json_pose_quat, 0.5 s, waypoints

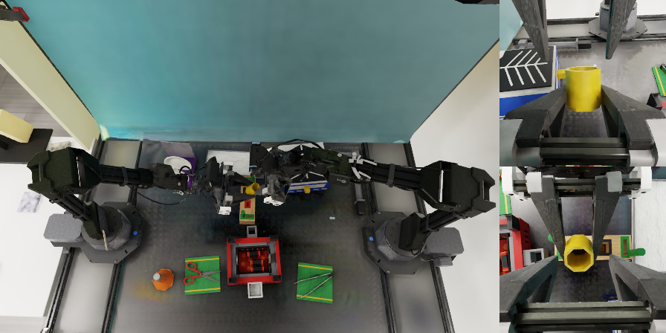R 107 -9 233, 1 56 -83, 100 0 1, 49. L 102 9 190, 1 -98 -18, -100 0 -1, 29. Camera -232 8 1034, 44 1 -90, 4 -100 1
{"right": {"position": [0.107, -0.009, 0.233], "rotation": [0.204, -0.674, -0.677, -0.211], "gripper": 0.049}, "left": {"position": [0.102, 0.009, 0.190], "rotation": [0.447, 0.542, -0.546, 0.456], "gripper": 0.029}}

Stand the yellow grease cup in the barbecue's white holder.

{"right": {"position": [0.103, -0.002, 0.208], "rotation": [0.200, -0.674, -0.683, -0.200], "gripper": 0.050}, "left": {"position": [0.102, 0.009, 0.191], "gripper": 0.000}}
